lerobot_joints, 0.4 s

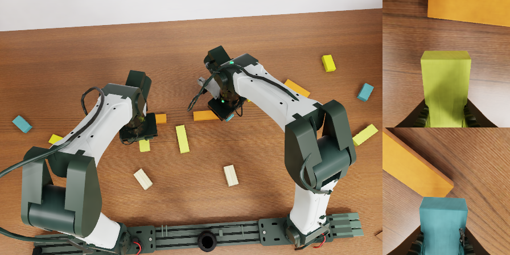R joints 25 119 89 -60 0 -14, 359 -81 59, 3 0 -100, 62 -79 2, 29. L joints -14 103 67 -57 0 -20, 292 175 55, -5 1 -100, 11 -99 -2, 28. Camera 54 31 787, 33 -1 -94, -6 -100 -1
{"right_j1.pos": 24.8, "right_j2.pos": 118.6, "right_j3.pos": 89.5, "right_j4.pos": -59.6, "right_j5.pos": 0.1, "right_j6.pos": -13.5, "right_grip.pos": 31, "left_j1.pos": -14.1, "left_j2.pos": 103.2, "left_j3.pos": 67.5, "left_j4.pos": -57.5, "left_j5.pos": -0.2, "left_j6.pos": -20.1, "left_grip.pos": 30}

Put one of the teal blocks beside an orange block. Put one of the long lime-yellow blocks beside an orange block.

{"right_j1.pos": 26.6, "right_j2.pos": 137.8, "right_j3.pos": 121.1, "right_j4.pos": -69.3, "right_j5.pos": 1.3, "right_j6.pos": 25.6, "right_grip.pos": 0, "left_j1.pos": -18.7, "left_j2.pos": 105.4, "left_j3.pos": 66.1, "left_j4.pos": -54.6, "left_j5.pos": -1.2, "left_j6.pos": -17.6, "left_grip.pos": 0}
